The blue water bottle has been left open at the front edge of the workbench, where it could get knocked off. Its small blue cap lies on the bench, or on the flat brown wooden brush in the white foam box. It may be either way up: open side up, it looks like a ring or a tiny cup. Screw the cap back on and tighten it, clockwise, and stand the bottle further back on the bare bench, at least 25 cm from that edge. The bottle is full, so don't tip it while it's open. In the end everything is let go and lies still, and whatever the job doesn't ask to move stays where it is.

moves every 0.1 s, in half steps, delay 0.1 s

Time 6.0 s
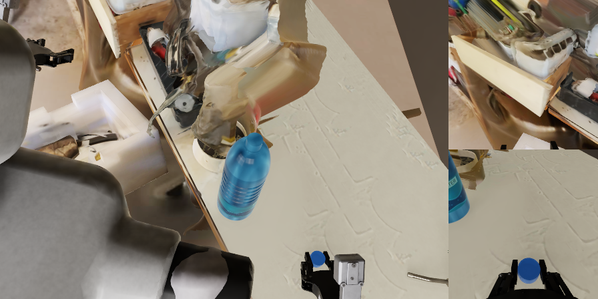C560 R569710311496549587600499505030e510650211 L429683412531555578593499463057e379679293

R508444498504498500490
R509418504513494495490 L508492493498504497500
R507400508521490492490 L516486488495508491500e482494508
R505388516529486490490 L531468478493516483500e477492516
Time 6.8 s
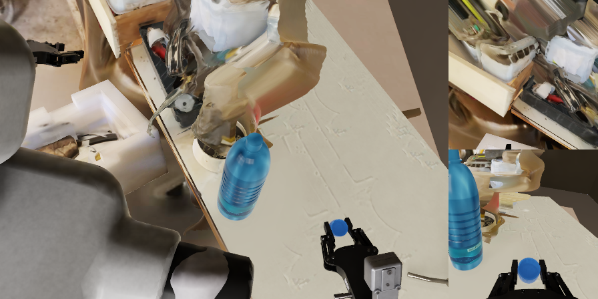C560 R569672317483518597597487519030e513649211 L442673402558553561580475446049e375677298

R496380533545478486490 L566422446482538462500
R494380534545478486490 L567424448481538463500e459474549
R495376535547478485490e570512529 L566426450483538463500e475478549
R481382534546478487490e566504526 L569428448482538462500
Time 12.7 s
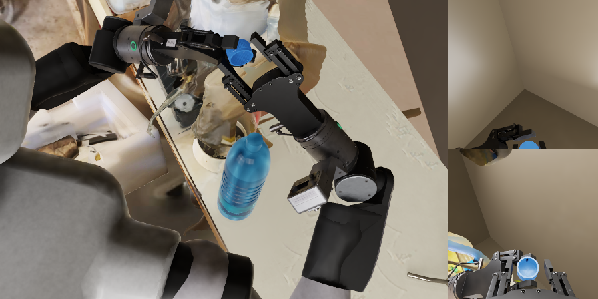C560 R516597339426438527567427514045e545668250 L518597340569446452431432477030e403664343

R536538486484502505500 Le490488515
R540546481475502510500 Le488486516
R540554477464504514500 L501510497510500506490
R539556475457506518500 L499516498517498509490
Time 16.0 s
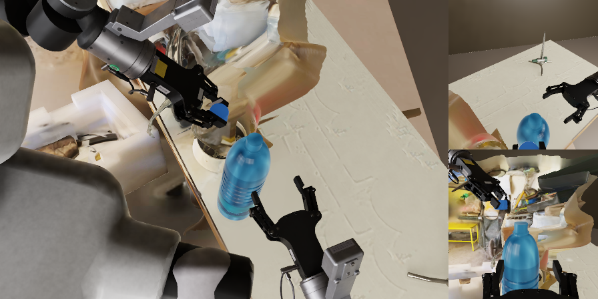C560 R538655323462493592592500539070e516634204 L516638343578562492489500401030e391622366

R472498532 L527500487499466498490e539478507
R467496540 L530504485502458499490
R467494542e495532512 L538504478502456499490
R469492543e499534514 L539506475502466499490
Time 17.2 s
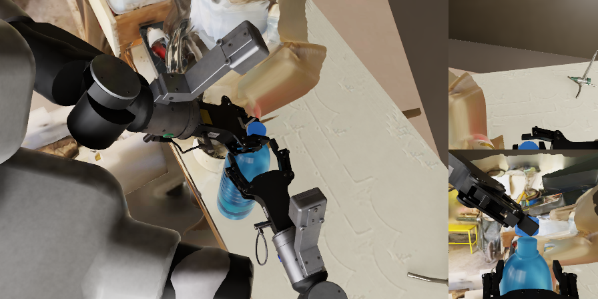C560 R528655340462492592592500539070e519643208 L530640338576560527534499406030e416611365

R497498502500500500460
R498500501500500500460
R498502501500500500460
R498502501500500500460
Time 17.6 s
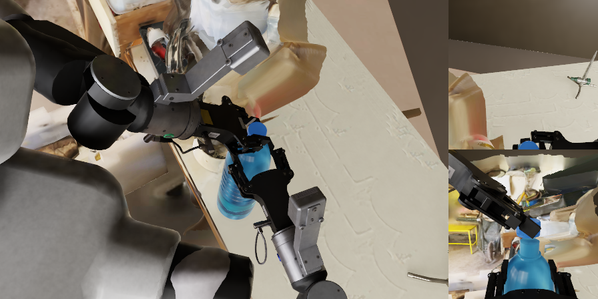C560 R528654340461492592592499539055e519643208 L530640338576560527534500406030e416610365

R500502500499500498460
R500502500499500498460
hold
hold
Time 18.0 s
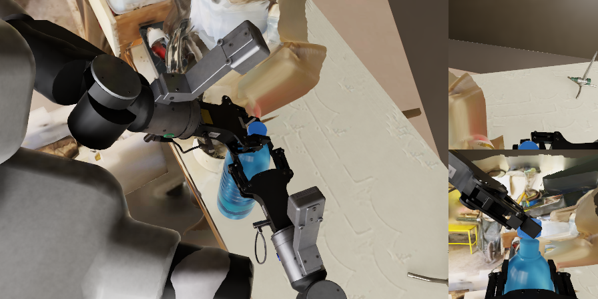C560 R528654340461492592592499539055e519643208 L530640338576560527534500406030e416609365

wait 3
L500502500
L500504500
L500508500e497474499
L502510499e497468499
L499510503
L500512500
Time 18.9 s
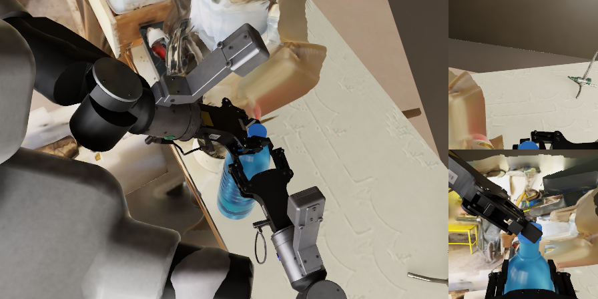C560 R528654340461492592592499539055e519643208 L530642338576560527534499406030e416606366

L499514498
L499516498e499484498
L499518494e499480498
L499514494
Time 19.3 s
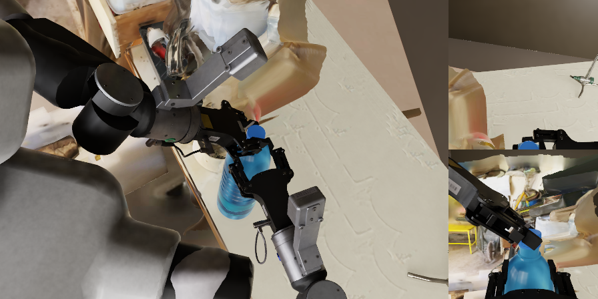C560 R528654340462492592592499538055e519643208 L530645339575560528535500406030e415605366

L500510493
L500510493
L499508494
L498508492e502492499
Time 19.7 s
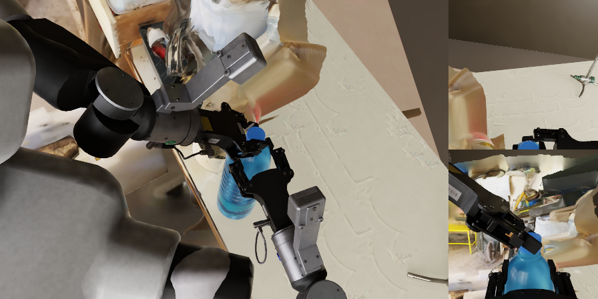C560 R528654340462492592592499538055e519643208 L530645339576559528535500406030e415604365

L500500500500500500490
hold
hold
hold
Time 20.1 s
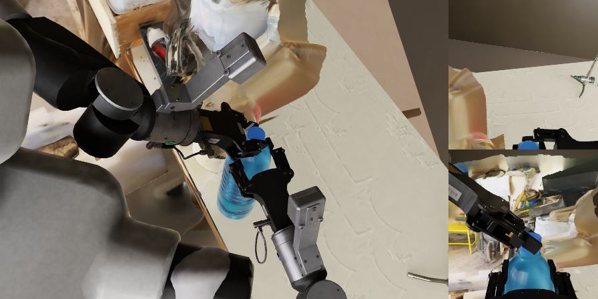C560 R528654340462492592592499538054e519643208 L530645339576559528535500406030e414603366

hold
L501502497500516500490
L501502497500532500490
R496502498 L499504498498536501490
R496502498 L499504498498536501490
R497502499 L499504498500538500490
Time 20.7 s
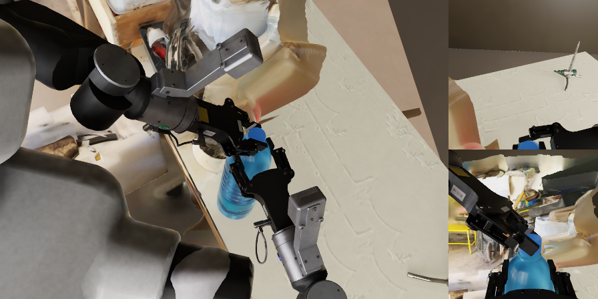C560 R528654340462492592592499538054e519643208 L531646339580559508510500401030e406603367

R497502499 L496504498499538498490e463514503
R497502499 L496504498497536499490e473514502
R497504499 L499506498498536501490
L499506498500536500490
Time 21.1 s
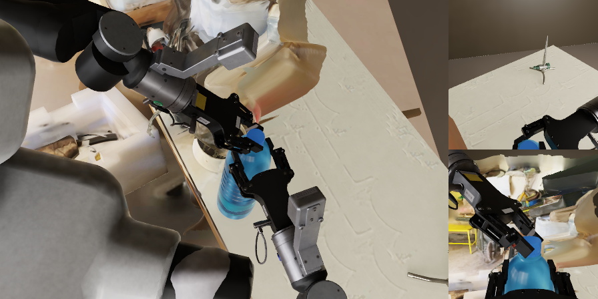C560 R528654340462492592592499538054e519643208 L531646338580559488486500401030e400604367

L499504498500536500490
L499504498498536501490
L499508498499536503490
L500510500501536502490
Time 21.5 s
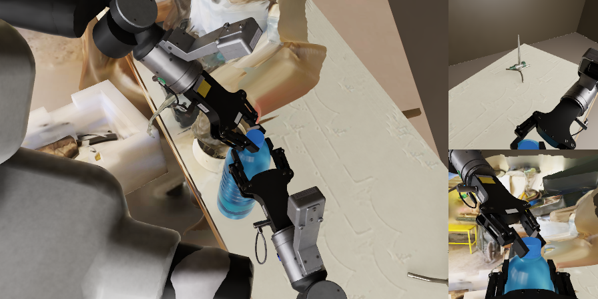C560 R528654340462492592592499539054e519643208 L530647337573558464456500410030e401602367

L501510497500538500490e534506499
L501510497501538502490e540510498
L501510497499536503490
L501508497501536502490
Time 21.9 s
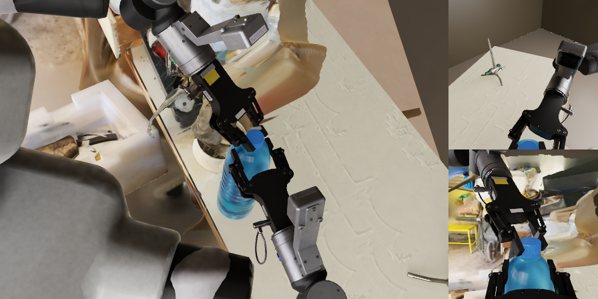C560 R528654340461492592592499539054e519643208 L530647337562558448436500423030e407602366

L501508497501536502490
L501508497501538502490
L501508497501538502490
L502508499500520500490
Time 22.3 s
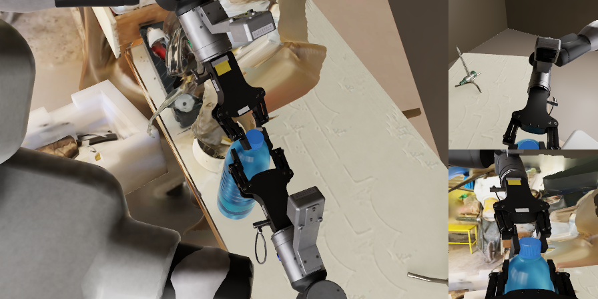C560 R528654340461492592592499539053e519643208 L529647337543558431415500447030e418602364

L503508498
L501508497
L501508497
L500500500
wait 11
L500500500500500500532
L500500500500500500532
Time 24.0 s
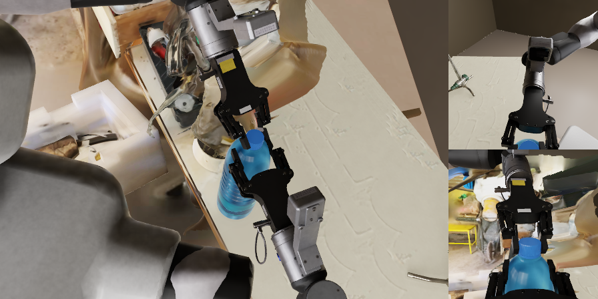C560 R528654340462492592592499538053e519643208 L529647337542558431414500448033e422602363

L500500500500500500527
R500504500 L500500500499500498508
hold
R500504500
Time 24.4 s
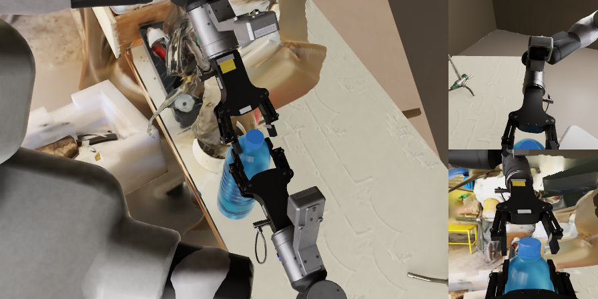C560 R528654340462492592592499538053e519643208 L529647337542558430414501449060e421602364

R500504500
R500504500 L500498500500490500500
R500504500 L503498501500482500500
R500504500 L498498501501464502500
R500504500 L500498500501450502500
R500504500 L493496495501440502500
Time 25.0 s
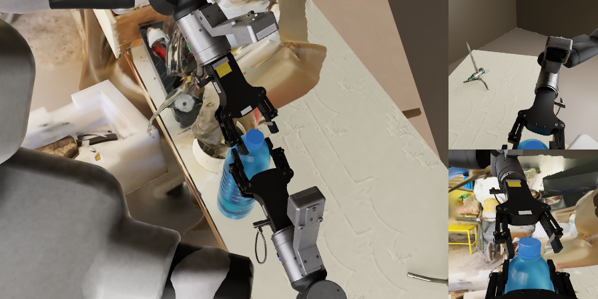C560 R528654340462492592592499538053e519643208 L531648338559559444431500428060e412603366

R500504500 L494496494501434502500
R500504500 L490498490499434503500e446556506
R500504500 L495498487498442501500e476570502
R500504500 L495498484497464499500
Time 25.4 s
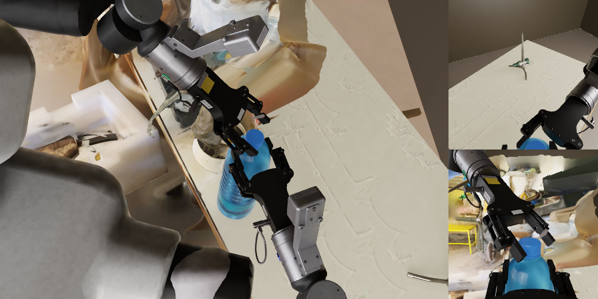C560 R528654340462492592592499538053e519643208 L531647340576560476469500405060e401607367

R500504500 L497498488499466498500
R500504500 L499498498500468500500
R500504500 L496500486498458501500
R500504500 L500498496501446502500
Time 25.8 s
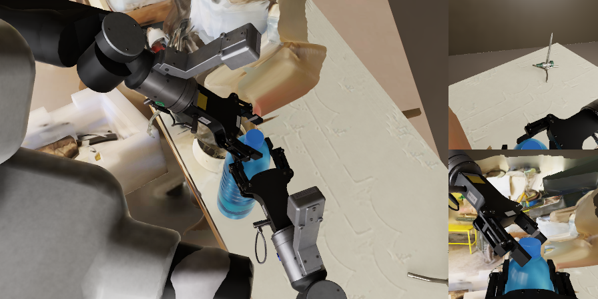C560 R528654340462492592592499538053e519643208 L530647340580560497497500400060e403615367

R500504500 L499500487498442501500e578528487
R500504500 L501498486498458501500e567514489
R500504500 L503500482498476501500
R500504500 L503498494500490500460
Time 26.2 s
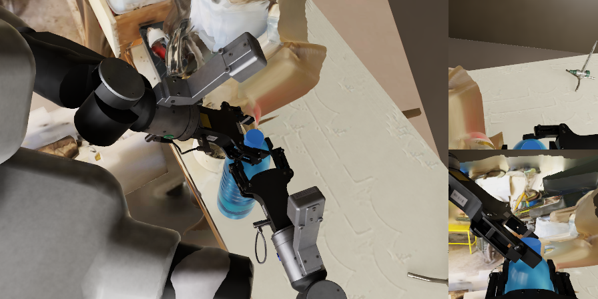C560 R528654340462492592592499538053e519643208 L530647340575561524531500405060e414619365

R500504500 L501500495500498500460e506490499
R500504500 L501500502500500500460e498490501
R500504500 L501500502500500500472
R500504500 L501500502500500500472
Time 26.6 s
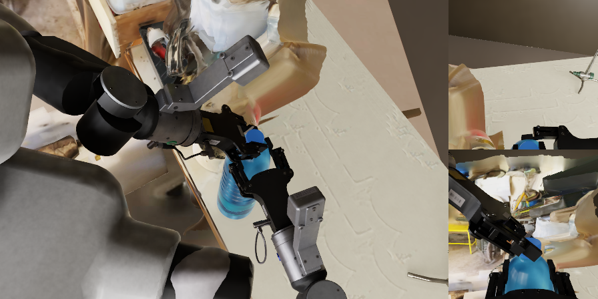C560 R528654340462492592592499538053e519643208 L530647339574561526534499406029e416618365

R500504500 L500500500500500500472
R500504500
R500504500
R500504500 L500500500500516500490
R500504500 L502500499500532500490
R499504498 L497500499500536500490
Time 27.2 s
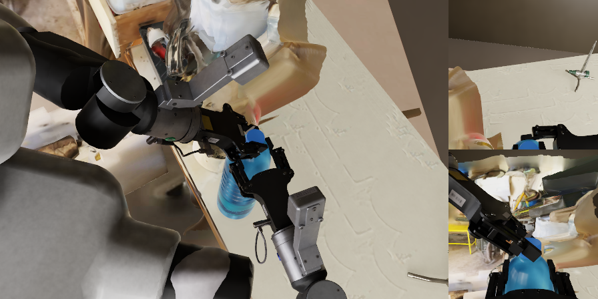C560 R528654340462492592592499538053e519643208 L531647339576561520526500403029e413618366

R497504499 L497500499500536500490
R497504499 L497500499500536500490
R499504498 L497500499498536501490
R499504498 L497500499498536501490
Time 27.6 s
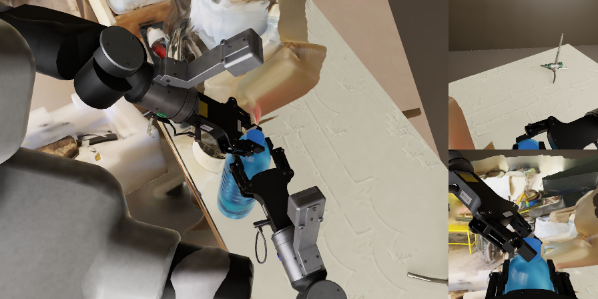C560 R528653340462492592592499538053e519643208 L531647338579561496495500400029e404617367

R499506498 L500500500500500500490
R499508498 L500500500500500500490
R499508498 L500500496502510499490
R499506498
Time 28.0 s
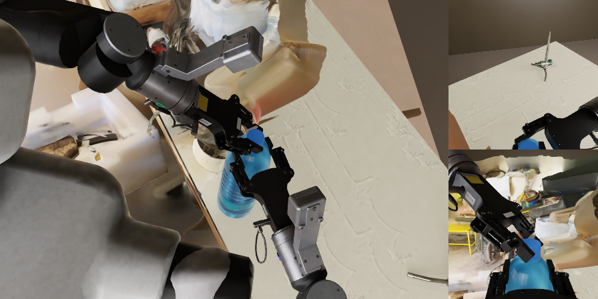C560 R528653340462492592592499538051e519643208 L530647338579561491489500401029e402616367

R499506498
R499508498
R499508498498498501516 L499500498500500500522
R499508498498498501516 L499500498500500500522
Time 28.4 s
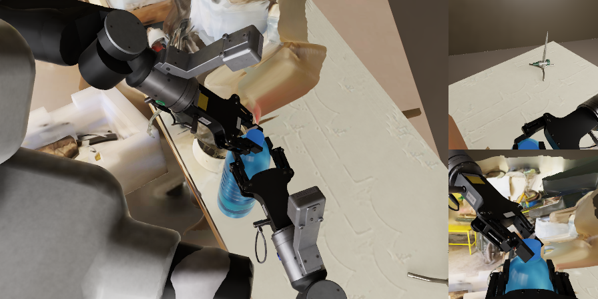C560 R528653340462491592592499538052e519643208 L530647338579561491489500401030e402616367

R499508498498500501513 L500500500500500500519
hold
hold
hold
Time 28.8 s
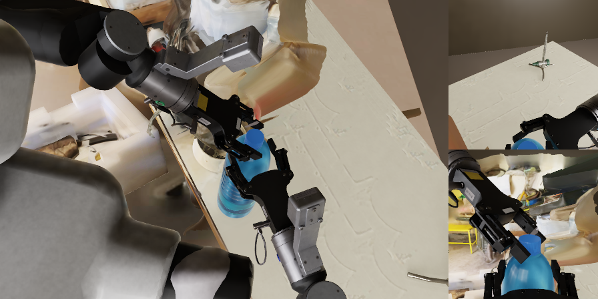C560 R528655340462492592592499539065e519643208 L530647338579561491488500401050e402616367

hold
L496496500
L489490502
L474480503
L465472507
R500494500 L447464512
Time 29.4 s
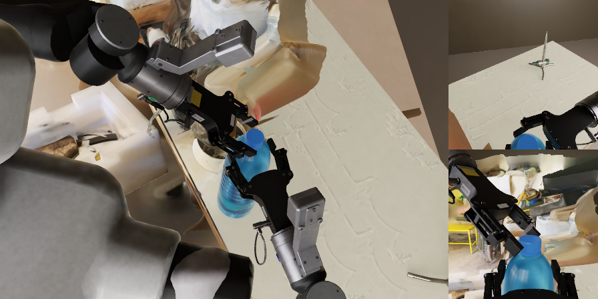C560 R528655340462492592592499539065e519643208 L526645339578561491489500401050e396615367

R501488502 L433460516
R501478502 L422460524
R501470502 L415462528
R501468502 L423470531
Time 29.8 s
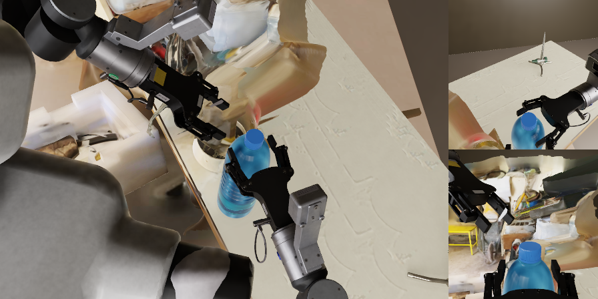C560 R527651340461492592592500539065e519642208 L513638342578561490488499401050e385612366

R501468502 L434476526
R501476502 L453484518
R501484502 L467488515
R501492502 L485494506
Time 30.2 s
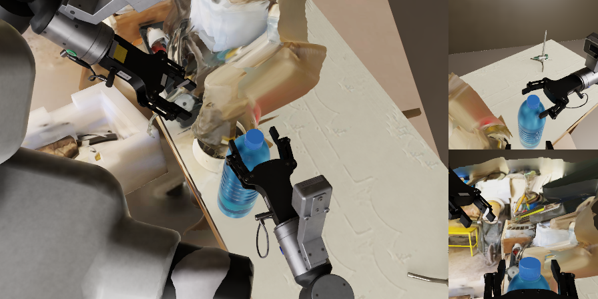C560 R527646340461492592592500539065e519641207 L501634346579561491489500401050e371610362

L495496503
hold
hold
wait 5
R500500500500500500460
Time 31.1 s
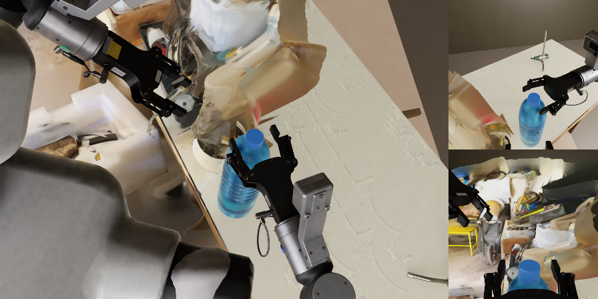C560 R527645340461492592592499539065e519641207 L500634347579561491489500401050e370610361

R500500500500500500460
R500500500500500500460
R500500500500500500466
R500500500499500498472
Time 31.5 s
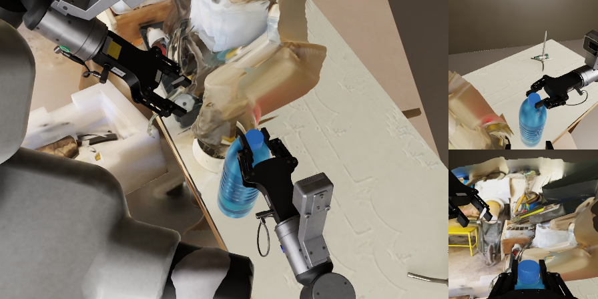C560 R527645340462492592592499538029e519640207 L500634347579561491489500401050e370610361

R500500500499500498472
R500500500500498500472
hold
hold
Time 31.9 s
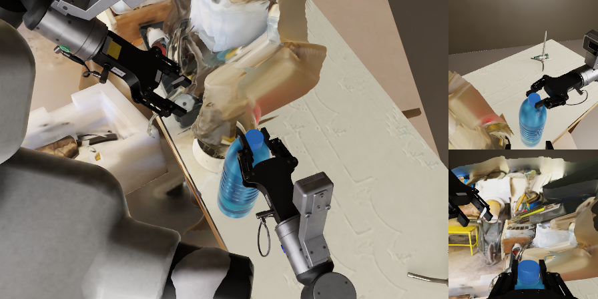C560 R527645340461492592592499539029e519640207 L500634347579561491489500401050e370610361

R500496500
R500492500
R503484501
R505476501500502500490
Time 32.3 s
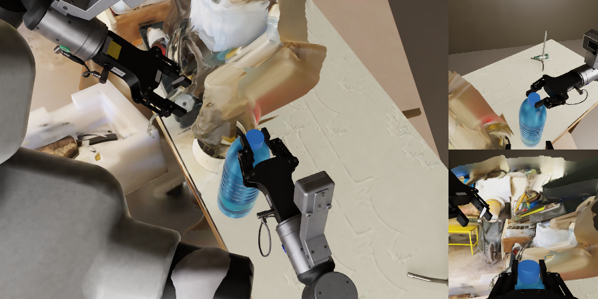C560 R528645340461494592592500539029e520640207 L500634347579561491489500401050e370610361

R518468503503504501490
R528462505504506500490
R549468509504510500490
R564472511504514500490
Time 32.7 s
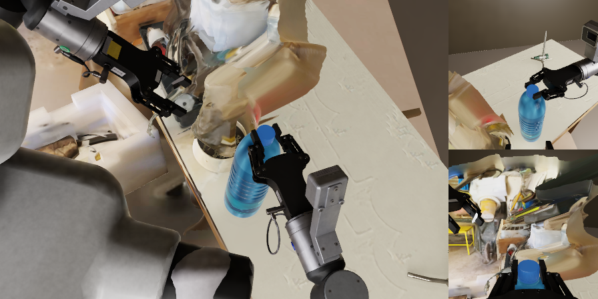C560 R534641341466494594594500534029e521640207 L500634347579561491489500401050e370610361

R583480512504516500490
R596484514503518498490
R601486515503520498490
R601484515504520500490
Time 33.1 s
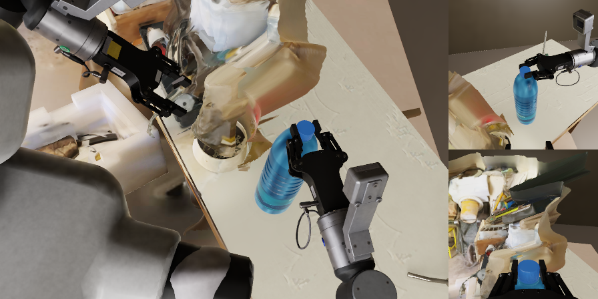C560 R553640344479495598598500522029e526643210 L500634347579561491489500401050e370610361

R600486516504518500490e528530528
R600484516504518500490e529532530
R604482516506520499490
R601480515505520497490
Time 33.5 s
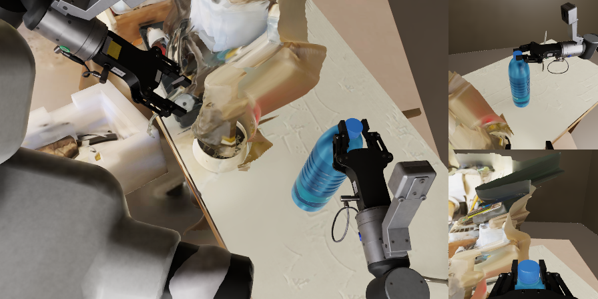C560 R573640346492495600600500508029e531647215 L500634347579561491489500401050e370610361

R594484515505520497490
R589484513506518499490
R572492512504514500490
R558496513503510498490
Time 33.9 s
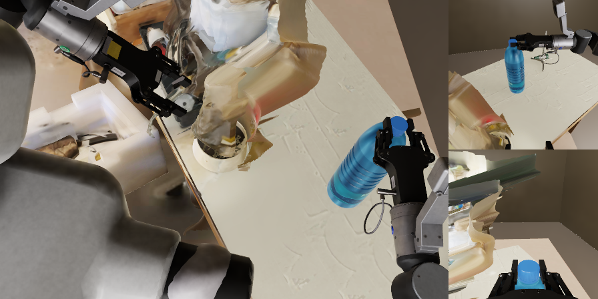C560 R591641349506494600600500494029e537650219 L500634347579561491489500401050e370610361

R537500508503506498490e512516521
R525502507506504499490e506518518
R512502505506502499490
R504504502
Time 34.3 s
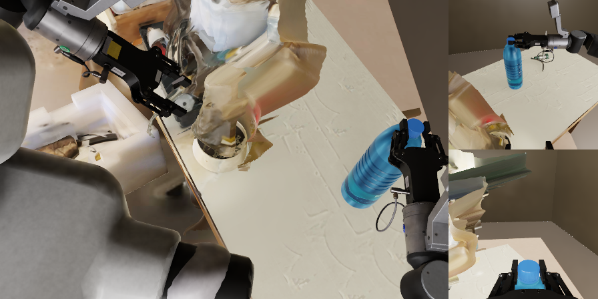C560 R597645350509494599600500491029e539652222 L500634347579561491489500401050e370610361

R500498500
R500498500
R501500502
hold
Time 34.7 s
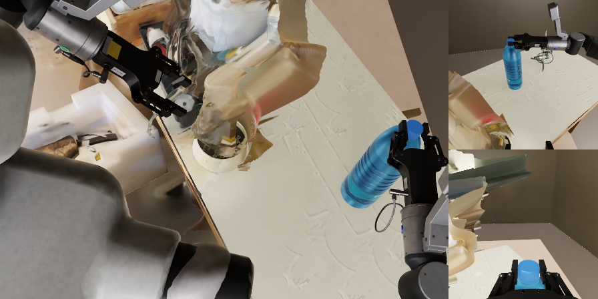C560 R597645350509493599600499491029e539652223 L500634347579561491489500401050e370610361

hold
hold
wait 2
R500500500500500500538
R500500500500500500538
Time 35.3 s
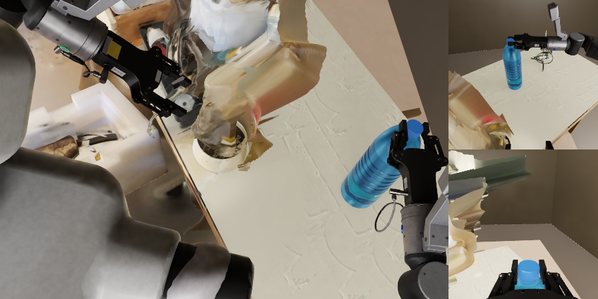C560 R597645350509492599600499491033e539653223 L500634347579561491489500401050e370610361

R500500500500500500532
R500500500500500500512
hold
hold
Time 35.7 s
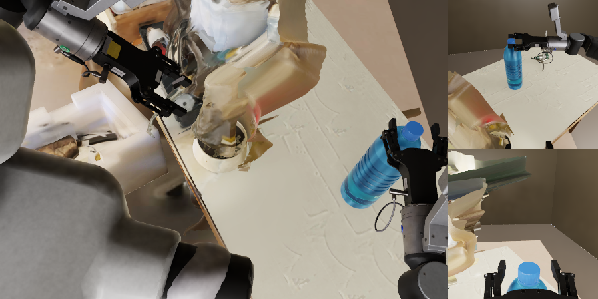C560 R597644350509492599600499491065e539652223 L500634347579561491489500401050e370610361

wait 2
R499500491
R498500485
R497498467
R495496455
R497498439
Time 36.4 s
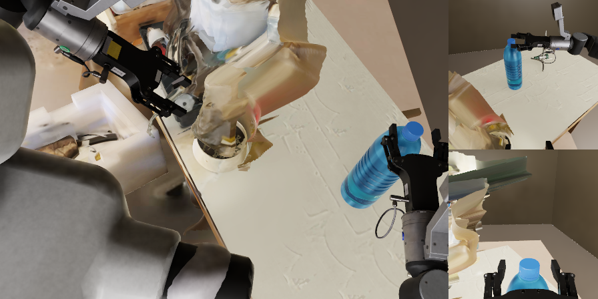C560 R596644346508492599600499491065e536652221 L500634347579561491489500401050e370610361

R497498430
R497498435
R496498442
R498498460
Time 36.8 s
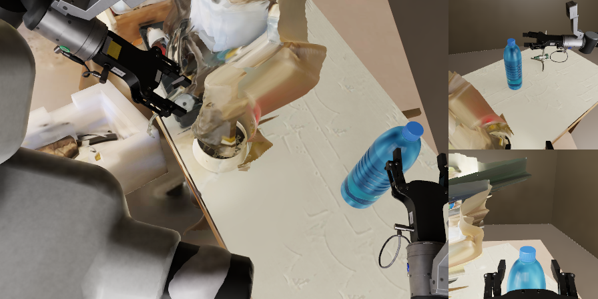C560 R595643332508492599600499491065e529650215 L500634347579561491489500401050e370610361

R500498472
R499498487
R499500494e492506502
hold
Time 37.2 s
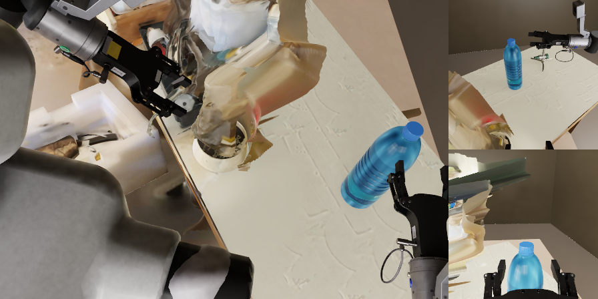C560 R595643329509492599600499491065e526649214 L500634347579561491489500401050e370610361

hold
hold
hold
hold
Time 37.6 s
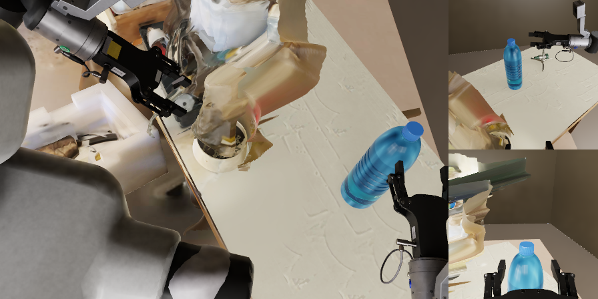C560 R595643329509492599600499491065e526649214 L500634347579561491489500401050e370610361

hold
hold
hold
hold
